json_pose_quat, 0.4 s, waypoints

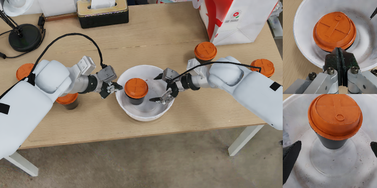R 636 -49 104, 25 72 -65, 94 -33 0, 87. L 632 66 154, 23 -61 -76, -94 -35 0, 0. Camera 175 54 1004, 44 -6 -89, -13 -99 0
{"right": {"position": [0.636, -0.049, 0.104], "rotation": [0.243, -0.741, -0.525, -0.342], "gripper": 0.087}, "left": {"position": [0.632, 0.066, 0.154], "rotation": [0.197, 0.772, -0.533, 0.284], "gripper": 0.000}}

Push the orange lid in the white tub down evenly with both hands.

{"right": {"position": [0.634, -0.048, 0.131], "rotation": [0.244, -0.741, -0.522, -0.345], "gripper": 0.016}, "left": {"position": [0.634, 0.062, 0.153], "rotation": [0.197, 0.772, -0.532, 0.284]}}
